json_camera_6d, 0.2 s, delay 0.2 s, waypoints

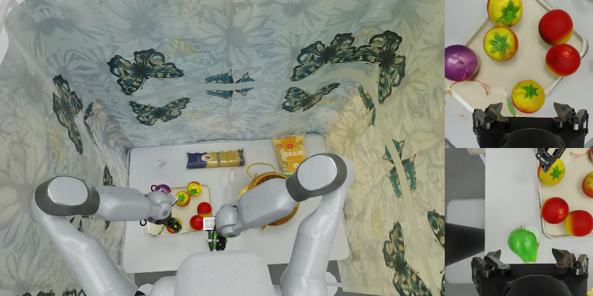R -23 358 1192, -15 44 88, -7 -90 44, 88. L -221 321 1267, 2 40 92, 75 60 -28, 89. Camera 1386, -2 -41 -91
{"right": {"position": [-0.023, 0.358, 1.192], "rotation": [-0.986, -0.010, -0.168, -0.065, -0.898, 0.436], "gripper": 0.088}, "left": {"position": [-0.221, 0.321, 1.267], "rotation": [0.659, -0.695, 0.288, 0.752, 0.596, -0.282], "gripper": 0.089}}

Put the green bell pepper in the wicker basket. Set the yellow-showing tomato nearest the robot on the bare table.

{"right": {"position": [-0.030, 0.387, 1.247], "rotation": [-0.988, -0.017, -0.152, -0.052, -0.895, 0.443], "gripper": 0.089}, "left": {"position": [-0.219, 0.337, 1.300], "rotation": [0.657, -0.695, 0.292, 0.754, 0.596, -0.276], "gripper": 0.089}}
